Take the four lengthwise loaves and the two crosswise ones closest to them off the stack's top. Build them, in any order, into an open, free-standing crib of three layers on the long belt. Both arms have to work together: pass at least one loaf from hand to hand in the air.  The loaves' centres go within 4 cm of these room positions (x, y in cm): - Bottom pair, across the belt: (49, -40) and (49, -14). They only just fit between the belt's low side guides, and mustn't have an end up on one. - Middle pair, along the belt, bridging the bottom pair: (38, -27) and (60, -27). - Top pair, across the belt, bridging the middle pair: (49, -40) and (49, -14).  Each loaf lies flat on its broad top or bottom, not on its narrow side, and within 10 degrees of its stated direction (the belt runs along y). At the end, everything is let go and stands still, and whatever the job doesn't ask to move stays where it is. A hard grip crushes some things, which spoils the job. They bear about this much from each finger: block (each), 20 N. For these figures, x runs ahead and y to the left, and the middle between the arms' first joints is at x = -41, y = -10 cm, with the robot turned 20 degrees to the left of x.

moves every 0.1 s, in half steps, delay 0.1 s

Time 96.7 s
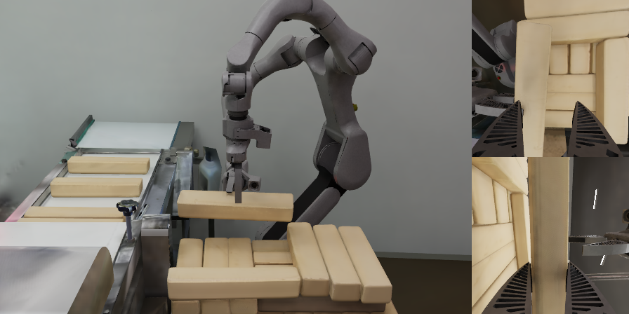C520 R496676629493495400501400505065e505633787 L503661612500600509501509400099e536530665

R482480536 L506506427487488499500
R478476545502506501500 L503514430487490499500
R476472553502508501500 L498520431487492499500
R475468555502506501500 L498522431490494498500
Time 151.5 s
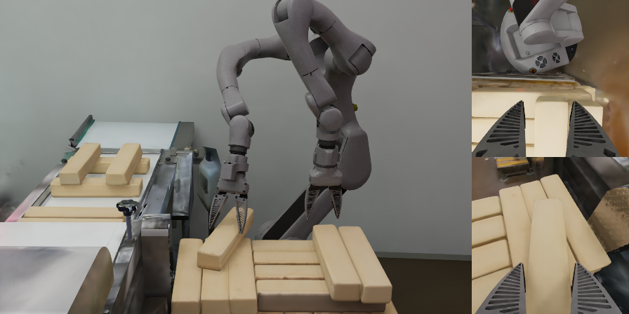C520 R493701628486587453404500529089e495593744 L572695640500600500600500504089e535535657

R501504503500500500492e500510504 L506532502e479546494
R504502501501500498492 L504528501
R500500500500500500492 L502520501
R500500500500500500492 L502512501
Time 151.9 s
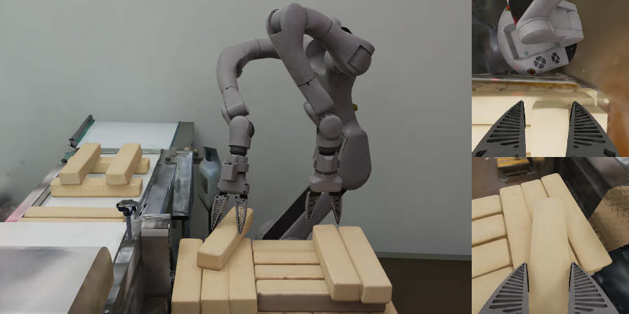C520 R493702628486587454404500529078e495594744 L572701641500600500600500504089e532541657

R500500500500500500495 L494506498
R500500500500500500492 L486502497
R500500500500500500495 L482500495
R500500500500500500495 L479500494e497500514
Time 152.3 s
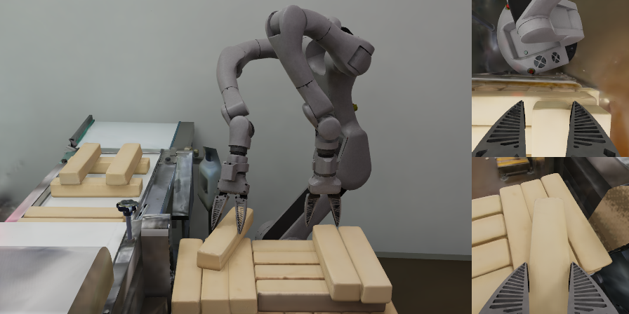C520 R493702629486587454404500529077e495594744 L571702641501600499600499504089e531542657

R498492499500500500506 L479500488e496504511
R500486500 L484500479
R501474503e492498510 L483500483
R501466503e491494514 L478500491
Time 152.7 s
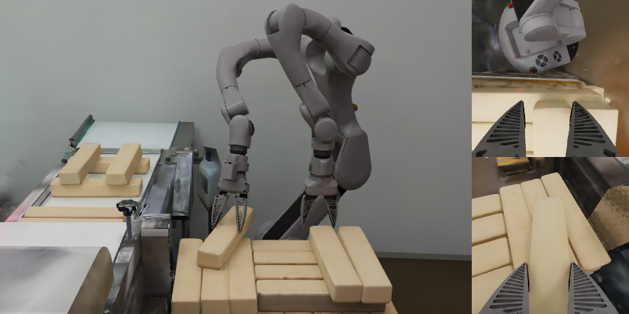C520 R494700629486588454404500529077e494593745 L568702638501600499600499504089e531542658

R500468511 L472500496
R502464516 L471500498
R502458511 L472500500
R502460511 L474498501
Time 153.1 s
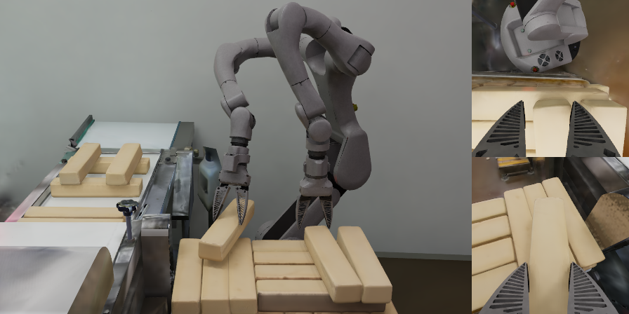C520 R494694632486588454404500529077e492591747 L564702637501600499600499504089e531540659

R502470507 L489488500
R499480504 L500478500e503486514
R498488499 L508460486e514470508
R500492496 L508446469502500501500
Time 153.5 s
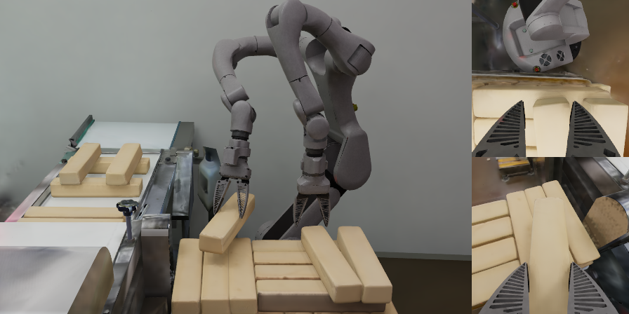C520 R495690634486588454404500529077e490588750 L562699636501600499600499504089e533538660

R500494496 L500460477
R500494496 L500484466501496503500
R501494496 L509496443
R501496498 L512500440500496500500
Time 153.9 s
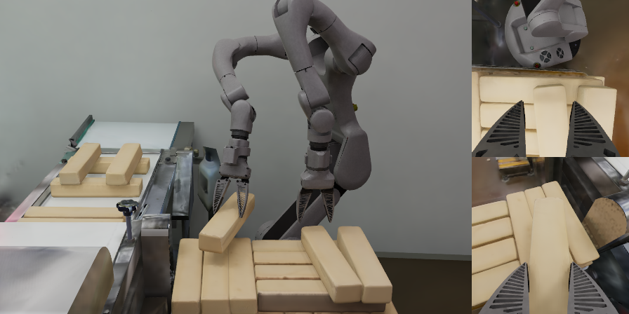C520 R495690634486588454404500529077e490588750 L564693627500600499600500506089e536533657

L512500440502494501500
L513500437502494501500
L513500439
L513500443503496499500
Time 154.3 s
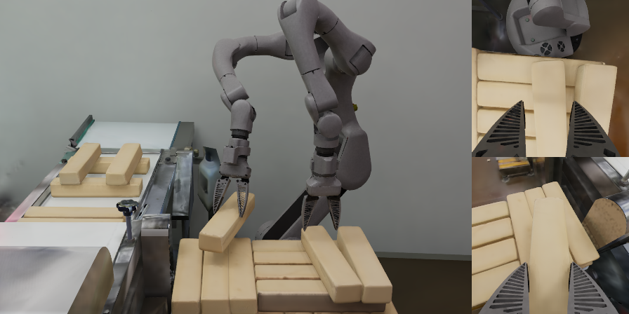C520 R495689634486588454404500529077e490587750 L566692614500600499600501509089e538535648

L513500449503494499500e503522469
L510502457e500520477
L508502467
L507500477500498500500
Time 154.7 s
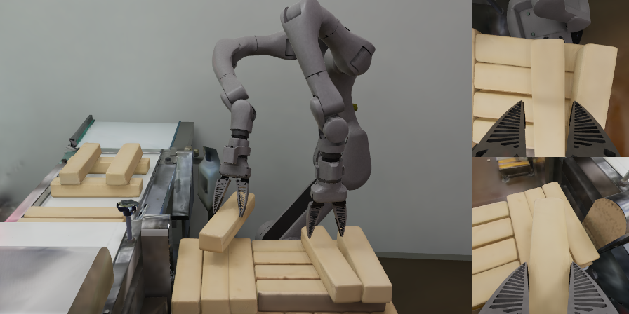C520 R495689634486588454404500529077e490587750 L568692603500600500599500512089e540538642

L507500481
L506500483
L507502488
L505502491
